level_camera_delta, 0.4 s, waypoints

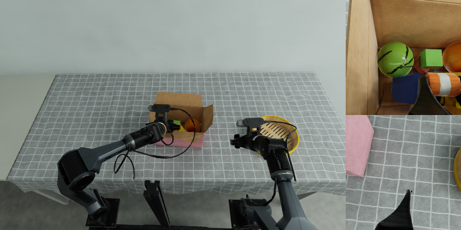R 273 752 395, -3 82 57, 100 0 5, 60. L -46 778 485, 18 77 61, 98 -12 -14, 32. Camera 939, -2 82 57, 100 2 0

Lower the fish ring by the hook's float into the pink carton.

R500500500500500500501 L501497502500501499511
